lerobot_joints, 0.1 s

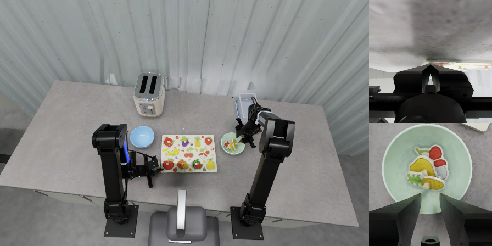R joints -9 125 83 -48 -10 60, 387 -284 71, -1 18 -98, 93 35 6, 25. L joints 2 127 20 40 54 66, 226 123 16, 23 -80 -56, 96 27 1, 0. Camera -104 19 1037, 52 -1 -86, 2 -100 2
{"right_j1.pos": -8.6, "right_j2.pos": 124.8, "right_j3.pos": 82.9, "right_j4.pos": -47.9, "right_j5.pos": -9.9, "right_j6.pos": 59.7, "right_grip.pos": 27, "left_j1.pos": 1.9, "left_j2.pos": 127.4, "left_j3.pos": 20.3, "left_j4.pos": 40.2, "left_j5.pos": 53.8, "left_j6.pos": 66.5, "left_grip.pos": 0}

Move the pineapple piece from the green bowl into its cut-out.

{"right_j1.pos": -9.7, "right_j2.pos": 126.7, "right_j3.pos": 82.0, "right_j4.pos": -46.4, "right_j5.pos": -11.3, "right_j6.pos": 69.7, "right_grip.pos": 26, "left_j1.pos": 1.8, "left_j2.pos": 127.6, "left_j3.pos": 20.3, "left_j4.pos": 38.9, "left_j5.pos": 50.1, "left_j6.pos": 66.5, "left_grip.pos": 0}
